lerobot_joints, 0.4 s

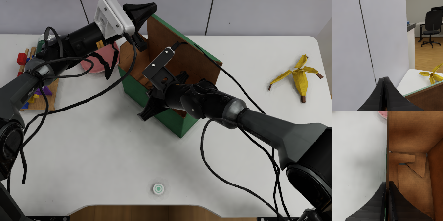R joints 44 105 -69 4 18 -8, 344 34 148, 42 48 -77, 75 -66 0, 2. L joints -13 111 -78 64 -49 -47, 483 29 313, 55 -84 -1, -84 -55 -5, 0. Camera -5 2 856, 39 -1 -92, 0 -100 1
{"right_j1.pos": 44.4, "right_j2.pos": 105.3, "right_j3.pos": -68.8, "right_j4.pos": 3.5, "right_j5.pos": 17.6, "right_j6.pos": -8.1, "right_grip.pos": 2, "left_j1.pos": -13.4, "left_j2.pos": 110.9, "left_j3.pos": -77.6, "left_j4.pos": 63.5, "left_j5.pos": -49.3, "left_j6.pos": -47.5, "left_grip.pos": 0}

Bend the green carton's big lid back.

{"right_j1.pos": 44.4, "right_j2.pos": 105.3, "right_j3.pos": -68.8, "right_j4.pos": 3.6, "right_j5.pos": 17.6, "right_j6.pos": -8.1, "right_grip.pos": 0, "left_j1.pos": -13.5, "left_j2.pos": 112.8, "left_j3.pos": -75.4, "left_j4.pos": 64.6, "left_j5.pos": -46.9, "left_j6.pos": -47.7, "left_grip.pos": 0}
